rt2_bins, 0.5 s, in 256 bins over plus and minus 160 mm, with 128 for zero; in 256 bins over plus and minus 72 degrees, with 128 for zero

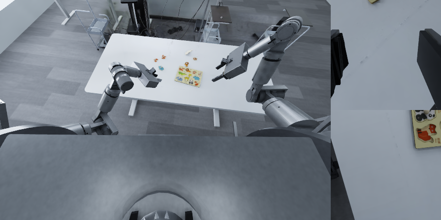R 521 -316 260, 17 39 -91, 92 -39 0, 96. L 538 40 189, 42 -57 -71, -80 -60 0, 40. Base. Head 0 68. Camera 63 0 765, 39 -2 -92, 1 -100 2

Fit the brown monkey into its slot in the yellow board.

0 128 128 128 128 128 128 0 128 128 128 128 128 128 148 148 125 129 128 128
